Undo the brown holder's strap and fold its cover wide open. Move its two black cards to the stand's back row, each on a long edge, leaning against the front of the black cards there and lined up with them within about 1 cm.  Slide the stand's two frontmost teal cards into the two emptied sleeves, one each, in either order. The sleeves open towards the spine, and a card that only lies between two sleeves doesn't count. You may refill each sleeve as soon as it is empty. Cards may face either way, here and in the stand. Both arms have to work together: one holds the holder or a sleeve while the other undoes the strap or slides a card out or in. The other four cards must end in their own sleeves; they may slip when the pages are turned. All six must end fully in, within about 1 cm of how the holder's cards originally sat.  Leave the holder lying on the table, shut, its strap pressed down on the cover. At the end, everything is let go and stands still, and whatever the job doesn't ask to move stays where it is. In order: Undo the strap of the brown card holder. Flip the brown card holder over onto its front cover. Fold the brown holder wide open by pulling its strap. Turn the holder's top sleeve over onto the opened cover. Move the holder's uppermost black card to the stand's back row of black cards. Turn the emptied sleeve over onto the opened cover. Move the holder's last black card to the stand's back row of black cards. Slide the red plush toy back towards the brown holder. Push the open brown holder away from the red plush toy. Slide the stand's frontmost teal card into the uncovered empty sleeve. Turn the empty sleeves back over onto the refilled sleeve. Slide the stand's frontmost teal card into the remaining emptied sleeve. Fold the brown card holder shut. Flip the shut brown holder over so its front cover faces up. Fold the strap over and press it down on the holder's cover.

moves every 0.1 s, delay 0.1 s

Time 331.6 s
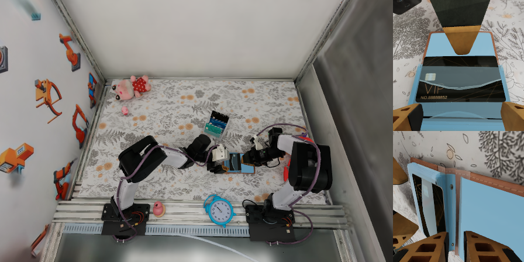C561 R549736334431572498572569499012 L533734333587549499499499400065

R497495502501501503500
R497495502501501503500
R497495502501501503500
R496495502501501503500
R497495502501501503500
R497496502501501503500
R497496502
R498496502
R498496502
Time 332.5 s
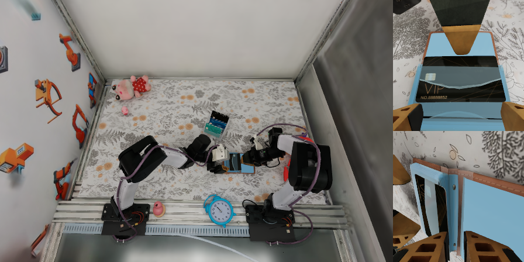C561 R549736334430571498571570499012 L533734333587549499499499400065

R498497501
R498497501
R498497501
R498497501
R498497501
R498497501
R499498501
R499498501
hold
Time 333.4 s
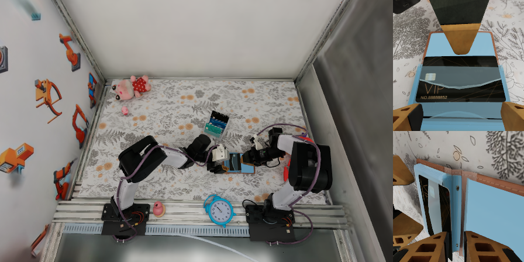C561 R548735334429570499570571499012 L533734333587549499499499400065

hold
R497500500
R495502500500499500500
R493503500
R495503500
R495503500
R496503500
R496503500
R496503500
R496503500
R496503500
